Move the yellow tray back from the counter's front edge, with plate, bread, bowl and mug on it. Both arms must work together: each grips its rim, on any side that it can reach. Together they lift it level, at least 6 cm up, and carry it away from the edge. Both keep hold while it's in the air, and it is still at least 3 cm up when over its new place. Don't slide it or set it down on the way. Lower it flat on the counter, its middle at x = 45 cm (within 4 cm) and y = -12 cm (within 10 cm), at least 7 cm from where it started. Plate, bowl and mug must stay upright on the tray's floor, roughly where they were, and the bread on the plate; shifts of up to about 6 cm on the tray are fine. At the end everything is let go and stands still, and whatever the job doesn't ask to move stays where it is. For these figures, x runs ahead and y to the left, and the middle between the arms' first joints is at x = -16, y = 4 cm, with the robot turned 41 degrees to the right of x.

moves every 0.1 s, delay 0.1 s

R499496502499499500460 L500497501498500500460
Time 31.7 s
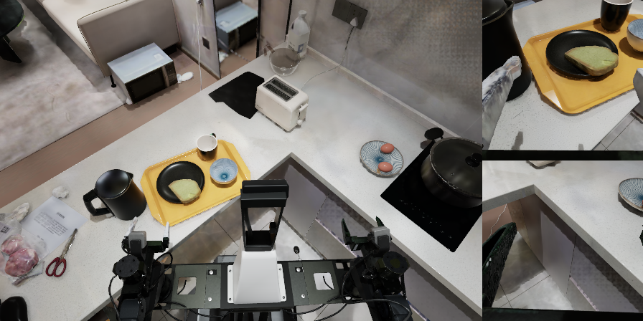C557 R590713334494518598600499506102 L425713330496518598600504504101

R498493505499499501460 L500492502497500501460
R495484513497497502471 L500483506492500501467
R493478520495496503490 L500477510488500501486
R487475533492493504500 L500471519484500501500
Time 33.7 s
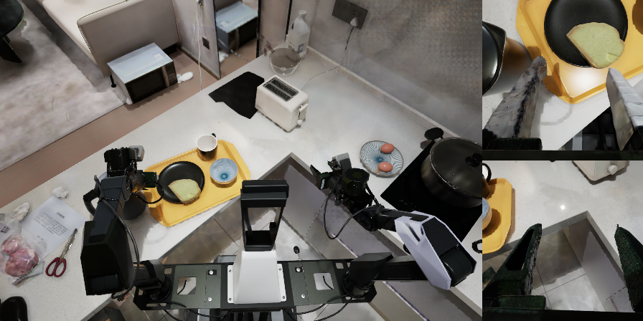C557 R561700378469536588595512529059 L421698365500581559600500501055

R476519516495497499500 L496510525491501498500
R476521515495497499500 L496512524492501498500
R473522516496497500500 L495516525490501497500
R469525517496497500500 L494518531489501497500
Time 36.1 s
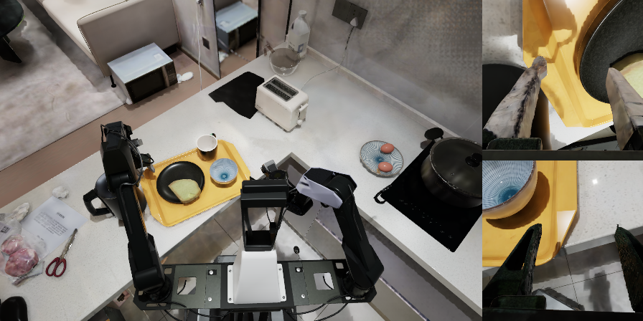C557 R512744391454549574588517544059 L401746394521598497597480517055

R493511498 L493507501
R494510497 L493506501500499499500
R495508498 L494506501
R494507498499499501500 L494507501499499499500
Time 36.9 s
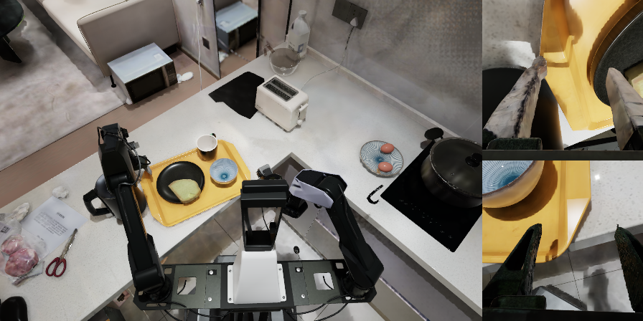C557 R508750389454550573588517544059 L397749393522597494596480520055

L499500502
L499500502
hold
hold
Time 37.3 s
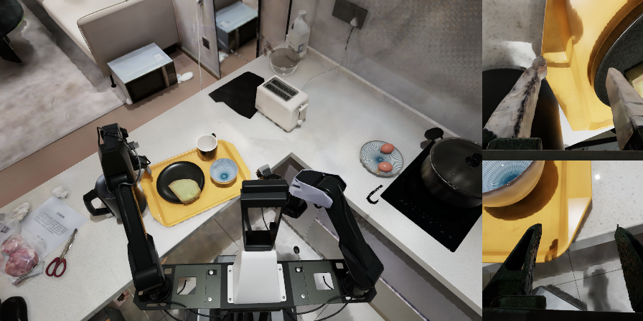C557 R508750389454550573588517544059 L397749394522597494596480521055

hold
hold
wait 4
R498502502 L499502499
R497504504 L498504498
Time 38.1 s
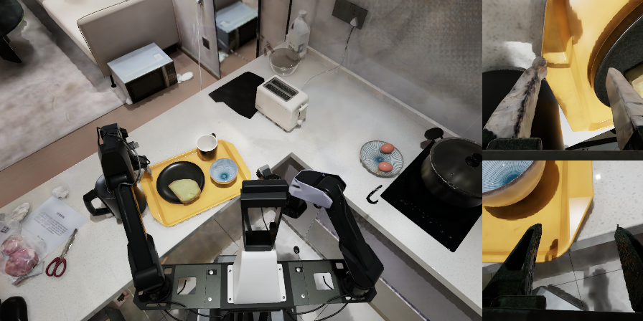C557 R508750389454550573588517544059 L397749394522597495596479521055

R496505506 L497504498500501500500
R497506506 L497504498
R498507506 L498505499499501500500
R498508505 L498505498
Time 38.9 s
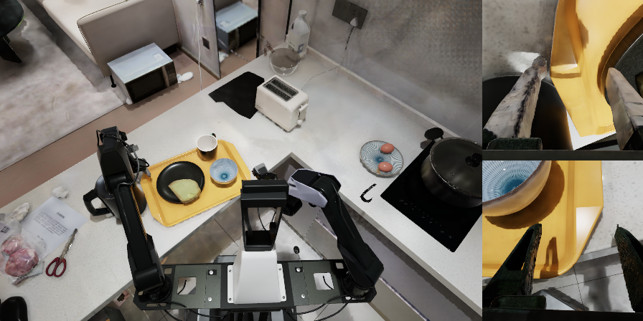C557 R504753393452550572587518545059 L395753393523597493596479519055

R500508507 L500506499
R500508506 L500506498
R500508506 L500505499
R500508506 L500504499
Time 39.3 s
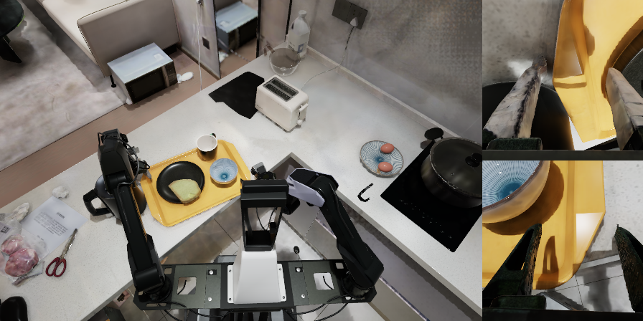C557 R503754395452550572587518545059 L395756392523597493596479519055

R500507506 L500503499
R500507506 L501504499
R500508506 L501504500
R500508507 L502505500
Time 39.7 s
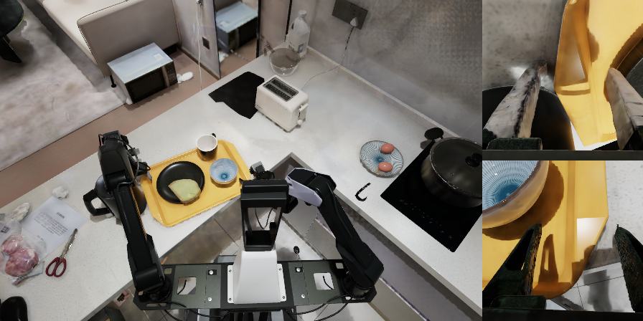C557 R502756396452550572587518545059 L395758392523597493596479519055

R500508507 L502505500
R500507506 L502505499
R501505503 L502502500
R502504502
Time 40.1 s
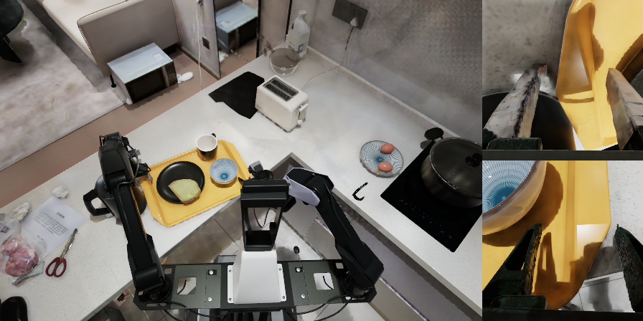C557 R500758398453550572587518545059 L395760392523597493596479519055

R503503501
R503502501
R503501501
R503501502
R502501502
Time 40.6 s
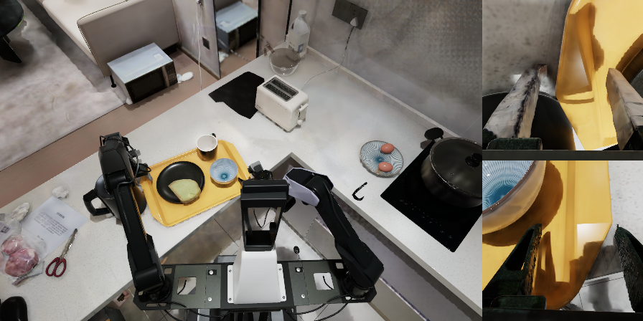C557 R500758398453550572587518545059 L396760391523597493596479519055

R502501502
R503501501
R503501501
R503502501
R503501502
R502501502
R503501501
R503502501
R502501501
R502501502
R503501501
R503501501
R503501501
R502501502
R502501502
R503501501
R503502501
R503501501
R504501502500500500460 L500500500500500500460
R504501503500500500460 L500500500500500500460
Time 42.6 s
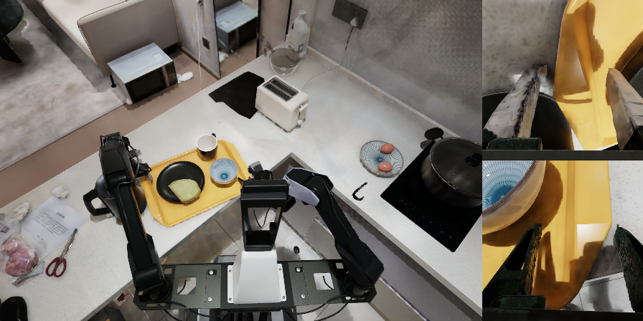C557 R500758398452550572587518545053 L396760392523597493596479519049

R505501503500501499460 L500500500500500500460
R502500501500500499473 L498501499499500500469
R501494503502500500473 L498497500501500500469
R500487505504500500473 L498492502502500501469
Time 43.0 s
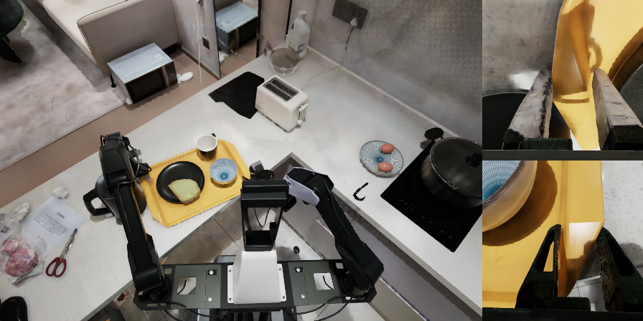C557 R502759399453551572588518545028 L396760392524597493596478519032

R500478506505500500490 L499484503503500501490
R500468507506500500490 L499475503503500501490
R502455512506500500490 L501463507506500501490
R504446517506500500490 L503453512510501501490
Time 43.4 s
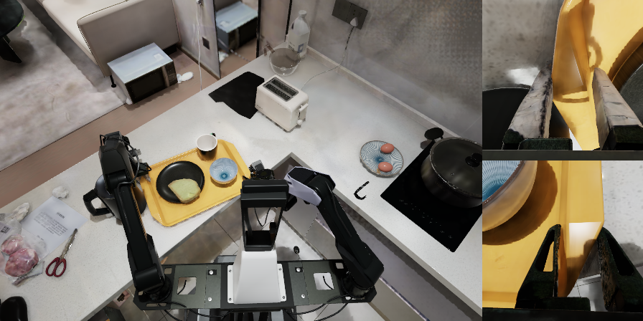C557 R502756399453551572588518545029 L397757391524597493596478519032

R503441521506499501490 L501450515514501502490
R502440522507499502490 L500450517517502503490
R498447523507499502490 L496457516517501503490
R494453524507499502490 L493465514516501502490
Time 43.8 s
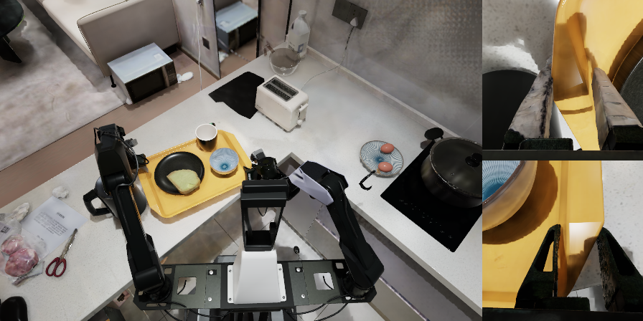C557 R503744403452552571587517546029 L397744395522597506596477515032

R495465517506499502490 L493477509511500502490
R497474511506499502490 L496486504506500501490
R499478508506500502490 L498490503504500501490
R499478508506500502490 L498490504503500501490
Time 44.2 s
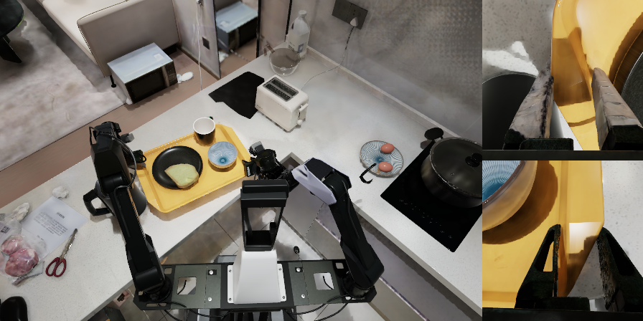C557 R501739407452551571587517547029 L396739397521597514596477513032

R499477508506500502490 L498489504503500501490
R499478508506500502490 L498489504504500501490
R499478507506500502490 L498490503504500501490
R499478507506500502490 L498489503504500501490
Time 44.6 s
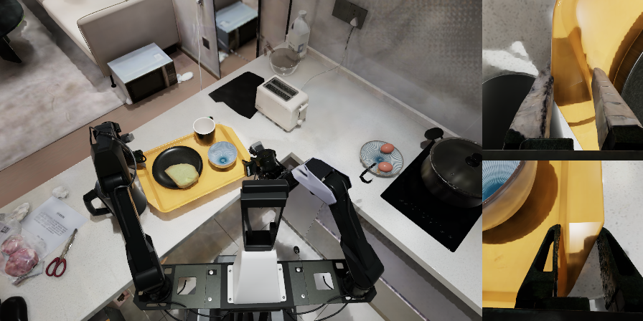C557 R501739407452552571587517547029 L396739397522597514596477513032

R499477508506500502490 L498488504504500501490
R499477508507500502490 L498488504504500501490
R496476514507500503490 L495487507505500502490
R494474520507499504490 L492486510506500503490
R488474531507497503490 L487486516509499503490
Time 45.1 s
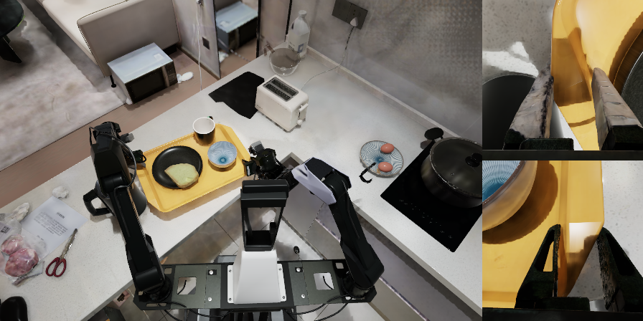C557 R501739408451552571586517548029 L396739398521597515596477513032

R484475539507497503490 L484488521511498502490
R486476534507498503490 L486489518510498502490
R486478534507498503490 L485489519510498502490
R483476538506497503490 L484489521510498502490
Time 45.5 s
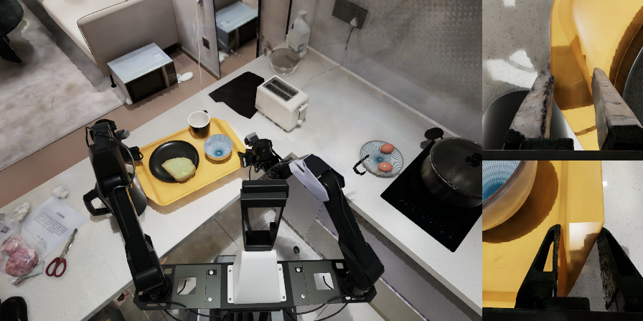C557 R496739417448551568584516551029 L391738403519595523596477513031

R485475535507498503490 L485488520510499503490
R486481535507498504490 L485493521509499503490
R484485538507497504490 L485498522509499503490
R487484534507498503490 L487498519508499503490
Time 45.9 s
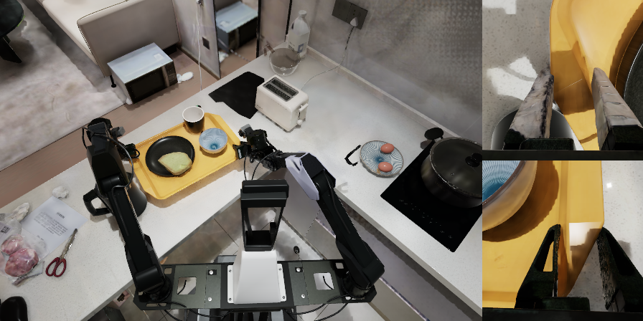C557 R490739428446552566582516555029 L386739409517594530596477516032

R490496525507499504490 L490508514506500503490
R492505520507499504490 L492517512505500502490
R494503517507500504490 L494516509504500502490
R497503513506500503490 L496517506503501501490
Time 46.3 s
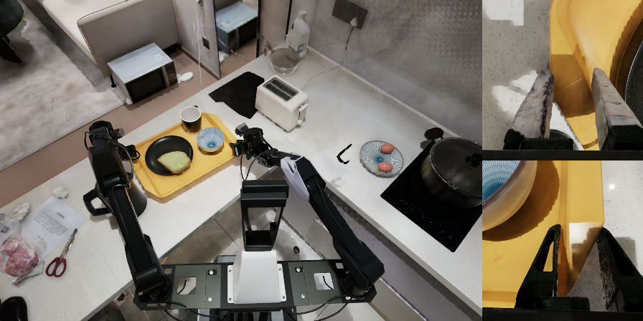C557 R487748434444552565581517557029 L383748413516593533596478517032

R498500512507500503490 L497514506504501501490
R499500510506500503490 L498514506503501501490
R499501508505500502490 L499511505
R499493508505500502490 L499503505503501501490
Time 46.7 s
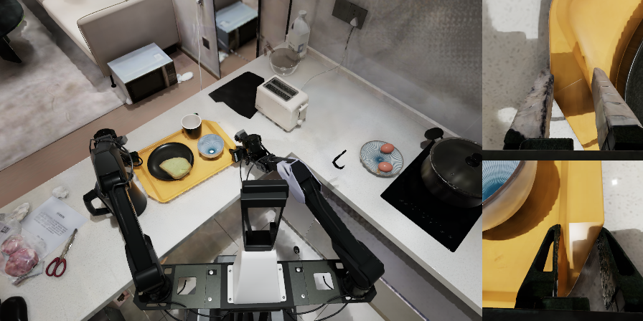C557 R486758434444553564580517557029 L383758412516593532596478518032

R500493506503500502490 L500500503502501500490
R500498503502500501490 L501504501500501500490
R501502502501501501490 L501506500
R501505501500501500490 L501506500499501499490
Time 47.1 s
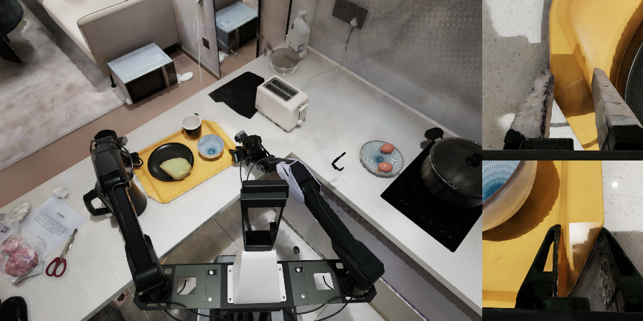C557 R486759434443551564580517557029 L383759413515593533596478517031

R502505501 L501506501
R502507500499500499490 L502507500
R503510499 L502508498499501499490
R503513498498500499490 L502509498
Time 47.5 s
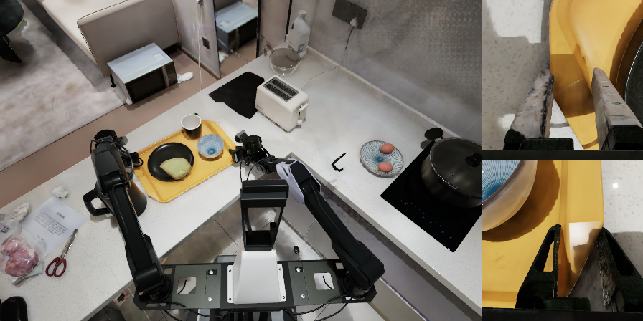C557 R486759434443551564580518557028 L382759413515593533596478517031

R503514498497500499490 L502510498498501499490
R503514498497500498490 L502510498
R503513498498500498490 L502510498
R503513497498500498490 L503510497
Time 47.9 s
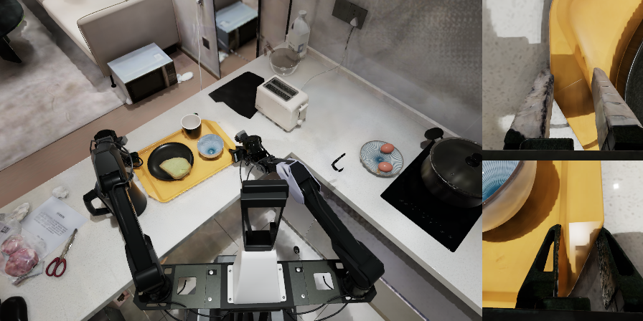C557 R486759435443550564580519557028 L382759413515593534596478517031

R503513497498500498490 L503510497
R504513497498500498490 L503510497
R504513497498500498490 L503510497
R504513497497500497490 L503510497
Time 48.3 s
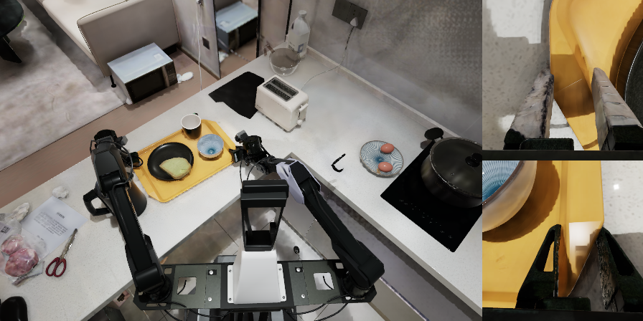C557 R486759435442550565580519557028 L382759413515593534596478517031

R504513497497500497490 L503510497
R504513497497500497490 L503510497
R504513498498500497490 L503510497
R504513498498500497490 L503509497
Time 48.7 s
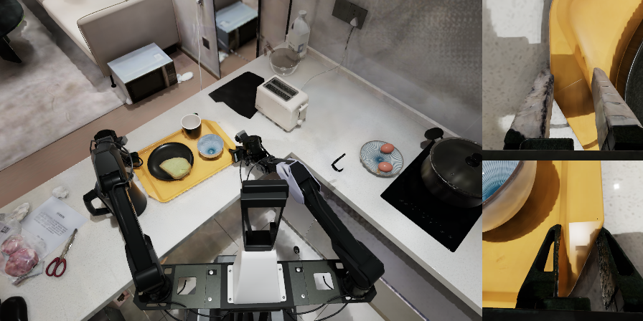C557 R486759435442550564580519557028 L382759413515593534596478517031

R503506500499500498534 L502502501500501500527
R502499502500500499534 L501494504502501500527
R502499502500500500527 L501495504502501500522
R502498502501500500508 L500494503502500500505
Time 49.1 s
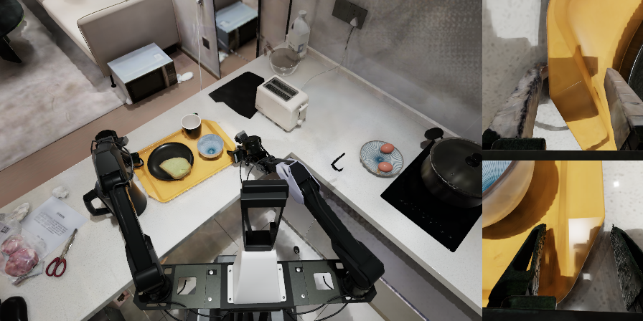C557 R486760434443551564580519557056 L383760413516593533596478517054

R504494500 L499490500
R505490498 L499484500
R509478493 L497470497
R512467490 L495459496
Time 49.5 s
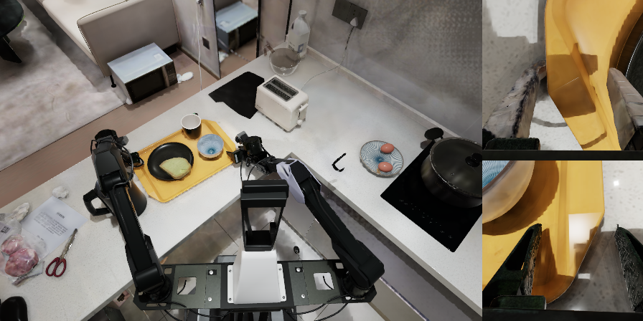C557 R487760433443552563580519557060 L383758413516593532596478516057

R516456487 L492450494
R517449485 L490447492
R517452485 L491452491
R516456486 L492457492
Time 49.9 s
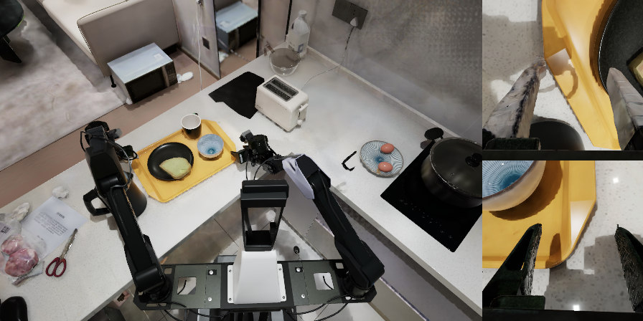C557 R492750427443553563580519557060 L382741410517593532596477516057

R510470492 L494473496
R504482498 L495487500
R501491501 L497498499
R501498500 L498500498
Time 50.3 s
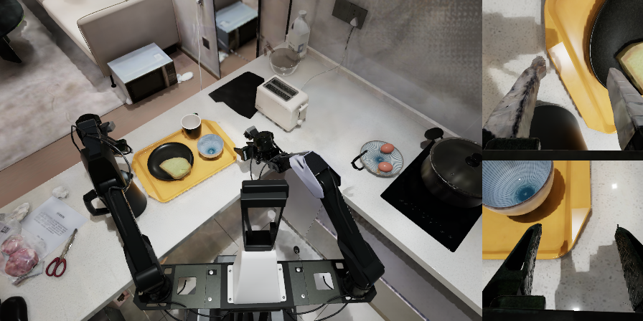C557 R495740424443551564580519557060 L381732409515592535596478515057

L498497499
L498496499
L497497499
L497497499
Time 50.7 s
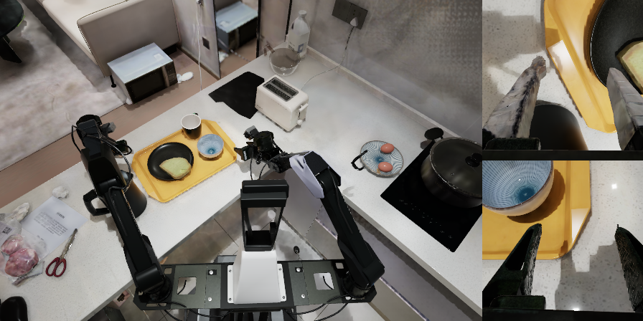C557 R495740424443551564580519557060 L381732409516593534596478516057

L497496499
L498496499
L498496499
L498498500
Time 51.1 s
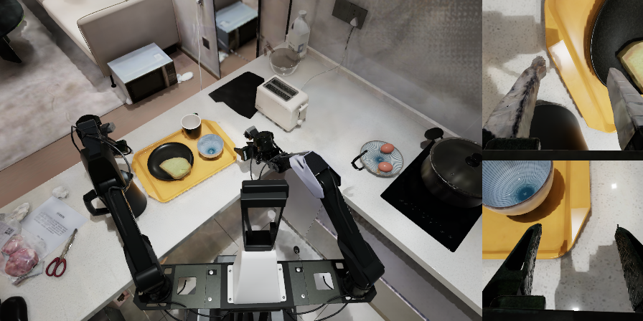C557 R495740424443551564580518557060 L381732409516593534596478516057

L498498500
L498498500
L499498499
L499498499
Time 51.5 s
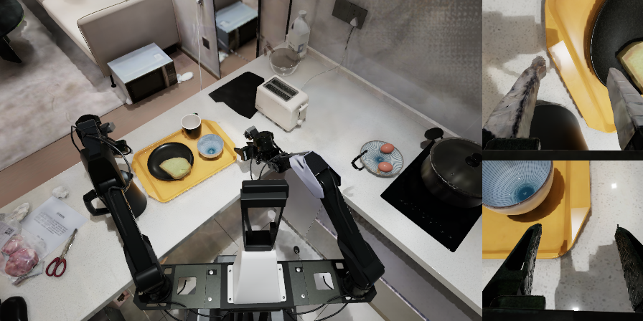C557 R495740424443551564580518557060 L381732409516593534596478516057

L499498499
L498498500
L498498500
L498497500
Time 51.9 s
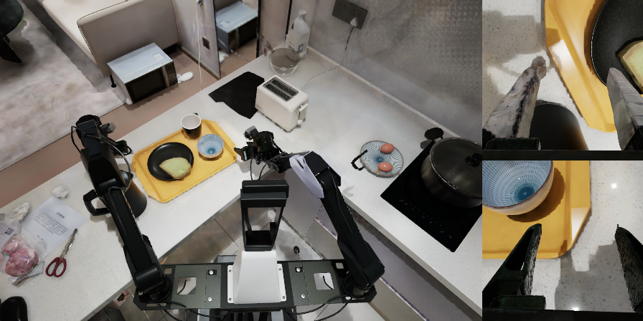C557 R496740424443551564580518557060 L381732409516593534596478516057

L499497499
L499498499
L499498499
L498498500
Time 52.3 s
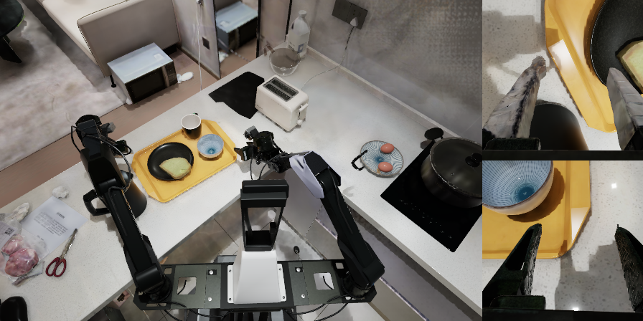C557 R496740424443551564580518557060 L381732408516593534596478516057

L498498500
L498497500
L499497499
L498498500
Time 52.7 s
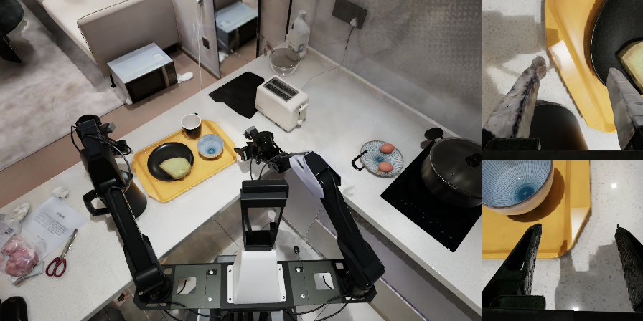C557 R496740424443551564580518557060 L381732409516593534596478516057

L499498500
L499498500
L498497500
L499498499
L499497500
L499498499
L498498500
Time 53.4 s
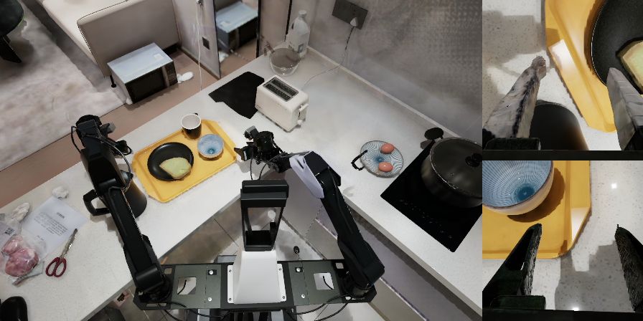C557 R496740424443551564580518557060 L381732408516593534596478516057

L498498500
L498497500
L499497499
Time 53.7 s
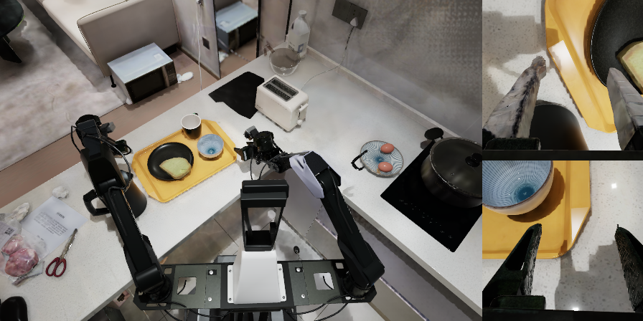C557 R496740424443551564580518557060 L380732409516593534596478516057

done
